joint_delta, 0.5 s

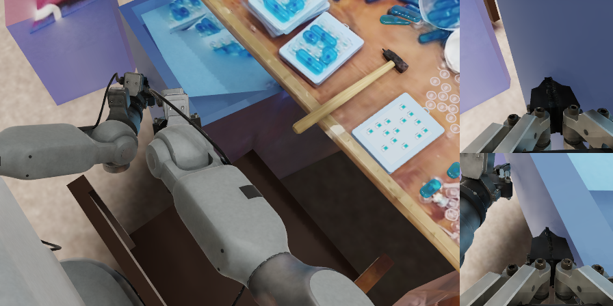R joints -9 84 -72 82 76 -28 27, 383 266 -170, 30 53 -79, 87 -49 0, 0. L joints 67 -69 -10 -63 -49 -18 -42, 410 479 -321, 56 62 -55, 75 -67 1, 0. Camera 171 -198 777, 24 32 -92, 80 -60 0

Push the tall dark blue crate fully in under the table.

R523496495488505512507500 L484498507489506501503500
